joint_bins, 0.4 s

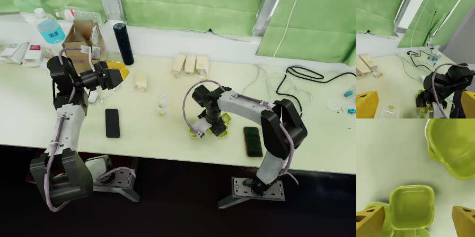R joints 42 104 70 -58 6 -90, 247 -111 43, 5 -9 -99, 74 67 -3, 65. L joints 18 63 45 18 78 -32, 297 233 334, 49 -87 0, -74 -42 52, 79. Camera -161 25 852, 48 1 -88, 7 -100 2

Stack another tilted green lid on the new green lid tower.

128 130 126 131 128 127 174 128 128 128 128 128 128 213
